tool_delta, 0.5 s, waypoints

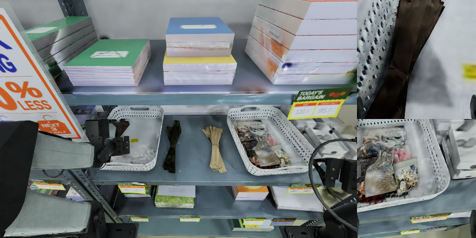R 406 365 226, 10 58 81, 99 -2 -11, 98. L -273 502 414, -18 66 73, 98 9 16, 95. Camera 550, -1 67 75, 100 2 0

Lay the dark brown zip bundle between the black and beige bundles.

R500500500500500500501 L515495499499507498501
